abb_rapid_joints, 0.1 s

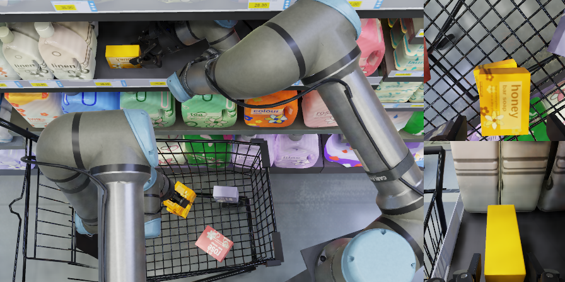R joints -71 -153 -85 7 131 -38, 733 -6 -211, 25 79 -56, 95 -31 0, 50. L joints -104 -172 -108 15 78 -143, 405 13 -568, 2 -18 -98, 80 60 -10, 81. Camera 0 -11 920, 34 -10 -93, -31 -95 -2
T_ROB_R: MoveAbsJ [-70.5,-152.6,-85.3,7.4,131.1,-38.0], vmax, fine, tool0;
T_ROB_R: g_MoveTo 50.0;
T_ROB_L: MoveAbsJ [-104.5,-172.4,-108.2,14.8,78.4,-142.5], vmax, fine, tool0;
T_ROB_L: g_MoveTo 80.6;

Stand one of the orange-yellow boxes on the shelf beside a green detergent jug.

T_ROB_R: MoveAbsJ [-70.8,-152.2,-85.8,7.3,131.2,-38.2], vmax, fine, tool0;
T_ROB_R: g_MoveTo 61.6;
T_ROB_L: MoveAbsJ [-105.3,-176.8,-102.8,12.9,78.5,-143.4], vmax, fine, tool0;
T_ROB_L: g_MoveTo 81.2;
